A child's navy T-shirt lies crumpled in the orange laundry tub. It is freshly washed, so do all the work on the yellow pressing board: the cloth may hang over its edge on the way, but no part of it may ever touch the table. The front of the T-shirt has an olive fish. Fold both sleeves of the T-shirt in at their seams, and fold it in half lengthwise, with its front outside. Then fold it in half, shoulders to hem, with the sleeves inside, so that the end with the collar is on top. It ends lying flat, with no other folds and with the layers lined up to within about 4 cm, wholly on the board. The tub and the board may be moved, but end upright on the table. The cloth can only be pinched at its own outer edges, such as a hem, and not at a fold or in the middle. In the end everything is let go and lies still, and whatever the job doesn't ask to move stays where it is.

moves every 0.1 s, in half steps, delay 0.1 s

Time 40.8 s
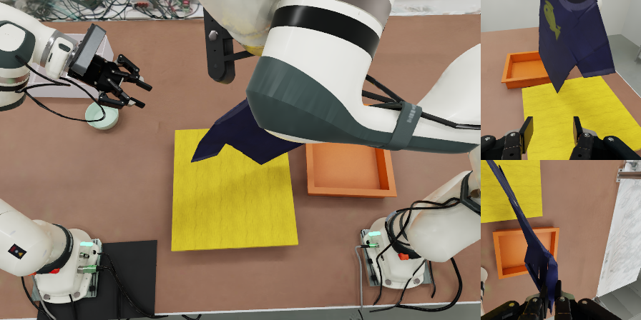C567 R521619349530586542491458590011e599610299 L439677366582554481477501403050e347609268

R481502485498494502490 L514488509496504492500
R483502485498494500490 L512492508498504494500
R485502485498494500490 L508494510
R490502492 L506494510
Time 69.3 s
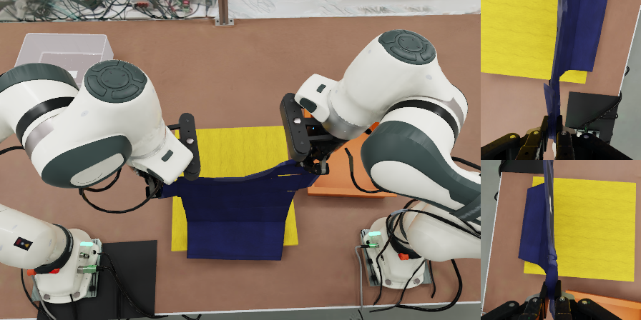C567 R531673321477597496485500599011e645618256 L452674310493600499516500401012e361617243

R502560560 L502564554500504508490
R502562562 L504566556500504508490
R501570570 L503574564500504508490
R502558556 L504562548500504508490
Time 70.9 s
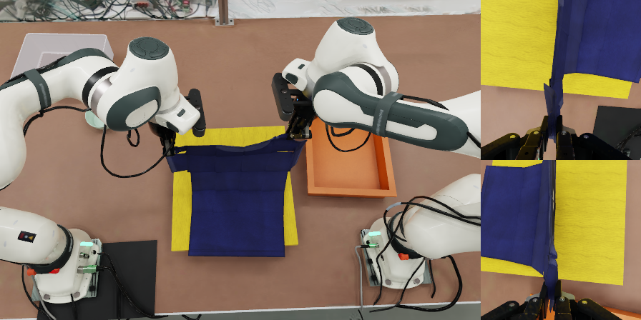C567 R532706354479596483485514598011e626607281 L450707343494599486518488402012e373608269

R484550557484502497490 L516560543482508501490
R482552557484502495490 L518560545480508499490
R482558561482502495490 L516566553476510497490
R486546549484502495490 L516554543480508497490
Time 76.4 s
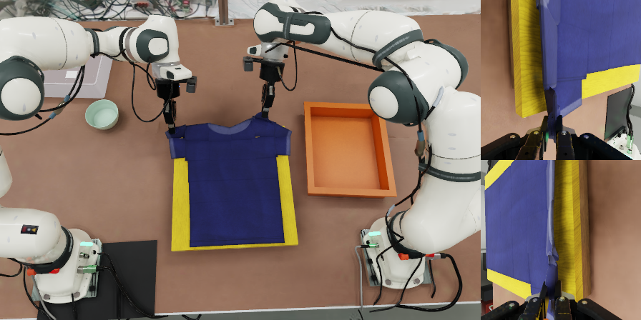C567 R519742390488572432497568573011e590640351 L440748379502573432505432427012e375637345

R502498498500500500526 L502502502502500500525
R502500498500500500526 L502502502502500500525
R502500498500500500514 L502502502502500500513
hold
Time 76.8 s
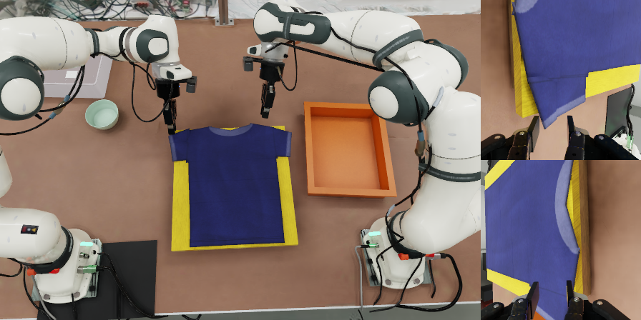C567 R519742391488572432497568573037e590640351 L441748379502573432505432427037e375637345

hold
hold
hold
hold
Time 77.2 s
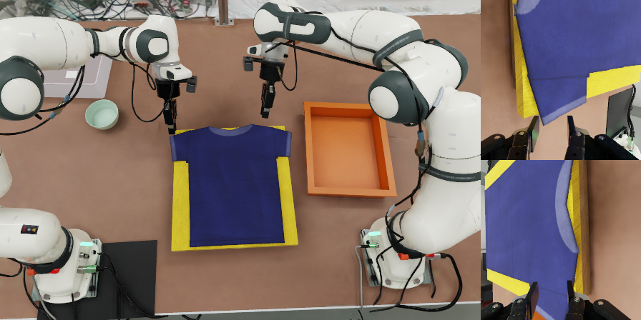C567 R519742391488572432497568573037e590640351 L441749379502574433505433426036e375637345

hold
hold
hold
hold
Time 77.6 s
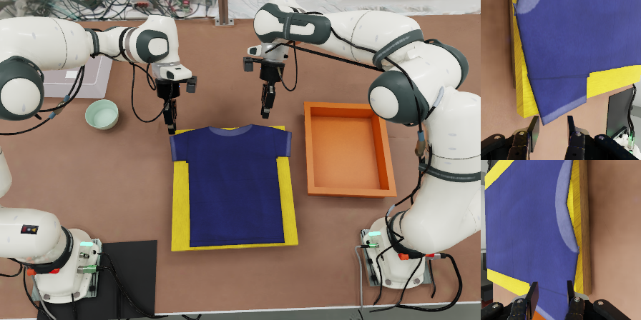C567 R519742390488572432497568573037e590640351 L441749379502574433505433426036e375636345

R499470526510502496500 L499462522508500500500
R498442552522504495500 L498424544516498501500
R504436554526512489500 L498402552522494503500
R510440546529518485500 L496392554526490505500
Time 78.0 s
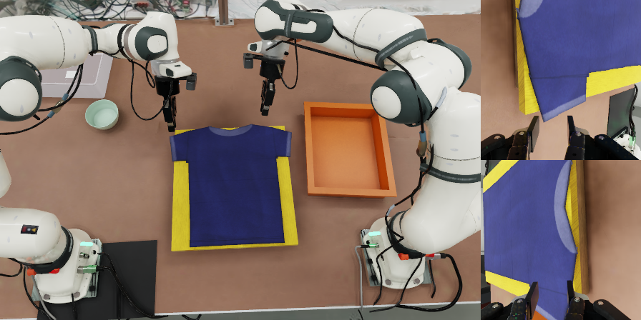C567 R518738393487575435498565576037e591638350 L441745382502577436506436424036e375634343

R519466519523528479500 L495418532522478509500
R528494491519534477500 L494450510516468511500
R533514471515540475500 L494484490512460512500
R534520459513542474500 L495506474508454510500
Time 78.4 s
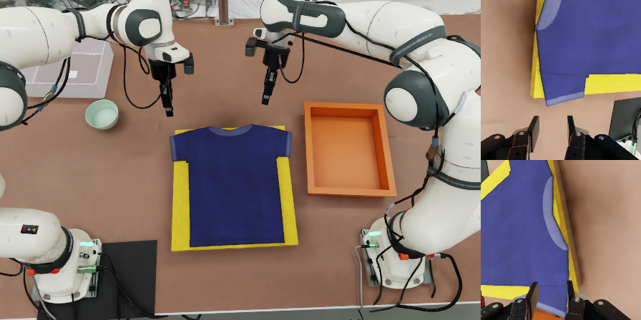C567 R519732398483583446515556581037e594630344 L441732388503585447517448417036e374626335

R532516455513544476500 L499512468506450510500
R530510455513546478500 L497510466508448508500
R528506455513546480500 L497506466508448510500
R526504455513546482500 L497500468510446510500
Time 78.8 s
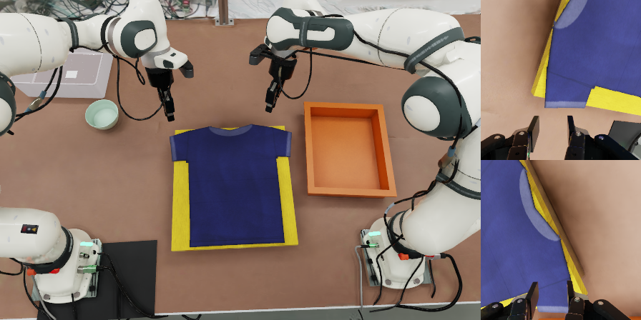C567 R524735392481588457543547577037e598621333 L440735384508589455543456421036e373620327

R524504455511546482500 L499498468510446510500
R524504457511546482500 L499498468510448508500
R522502459511546482500 L501498468510448508500
R520502461513546482500 L501498468510448510500
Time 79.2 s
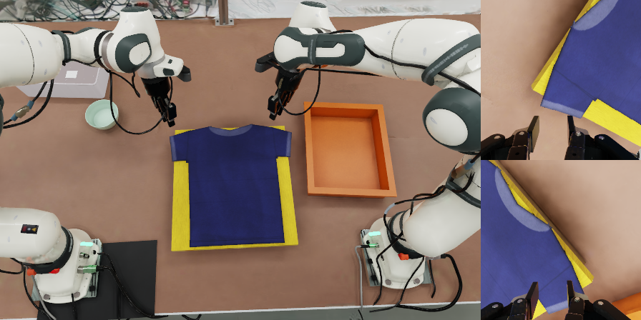C567 R528737386481592466564538567037e601615324 L440737380512592463564465432036e373615318

R520502461513546482500 L503498470512448510500
R521502463513546482500 L507498470512448510500
R523500463513544480500 L507498470512448508500
R525500467515544481500 L507496470510448508500
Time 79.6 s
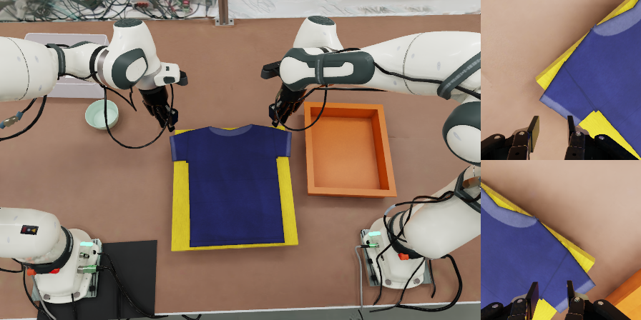C567 R531739381481595475580530552037e605611317 L439738377512595472580474446036e374612310

R523498467515544479500 L507496470510448508500
R521498467515544481500 L507496470510448510500
R519498467515542481500 L509496470512448510500
R517498467515542481500 L509496470512448510500
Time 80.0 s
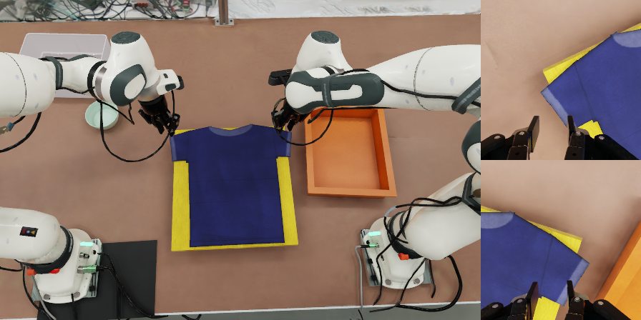C567 R536741375486598485594518529037e609609309 L439740372511598482594484470036e374610302

R517498467515542481500 L509496472512450510500
R515496467515542483500 L505496472512452512500
R513500468515540483500 L503498476514452513500
R511502470513538484500 L503498478513452515500
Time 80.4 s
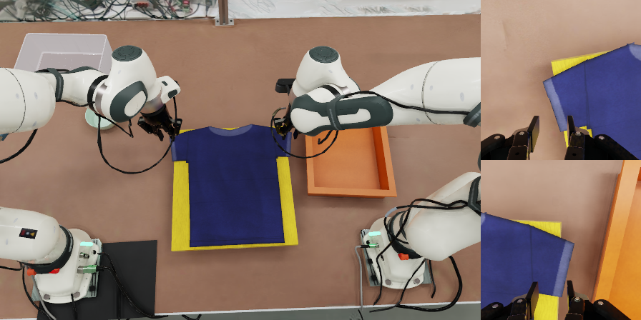C567 R539742370492599492599508509037e611607305 L439741368508599489599491492036e374608296

R507516478511530486500 L503500478513454515500
R503528486510522490500 L503504478512456512500
R496542496508512494500 L505514484510466508500
R490548504506506496500 L504520490508476506500
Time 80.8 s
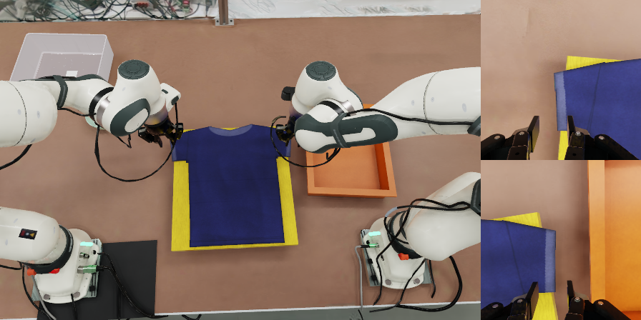C567 R543747365498600498600502491037e611607303 L439743364502600497599499517036e375608292

R486550507 L506524496506482504500
R482538511 L508516500502488502500
R478524511 L514520505500494500500
R477510513 L516522507
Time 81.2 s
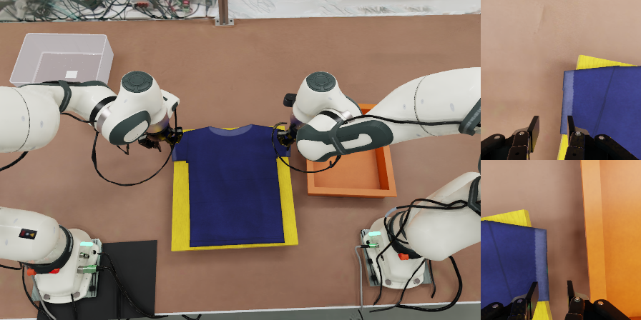C567 R544753365498600499599502489037e610608305 L437746363499600501597501524036e375608292

R477502513 L518526507
R477498513 L520528505
R477498513 L520528505
R478498511 L520526507
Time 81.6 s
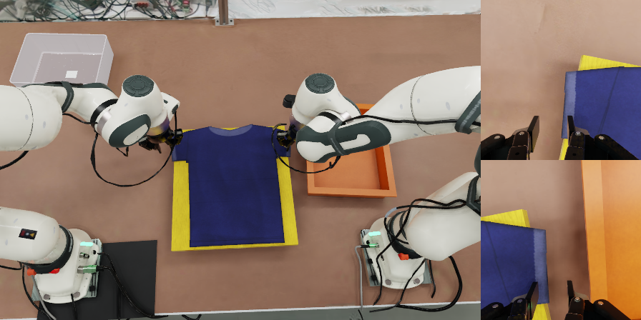C567 R544753365499600499599501489037e609608306 L437749363498600501597501523036e376608294

R480500509 L520526509
R486502505 L520522509
R494504502 L518516509
L516510511
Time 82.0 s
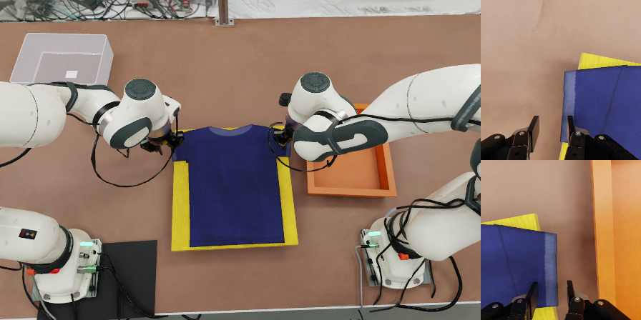C567 R540753366499600500600501490037e608608307 L437752362499600501597501523036e376609297

R504500498 L516506511
R506496498 L516504513
R506494498 L516504513
R504494498 L514504511
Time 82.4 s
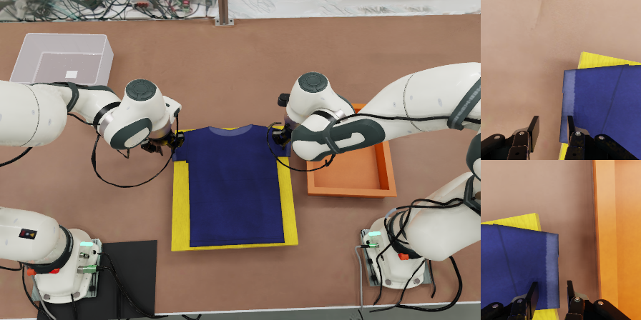C567 R540754366499600499600501491037e607609308 L438752362499600501597501524036e376609298

R504494498 L514502511
R504494500 L512502508
R504494500 L508500504
R504494500
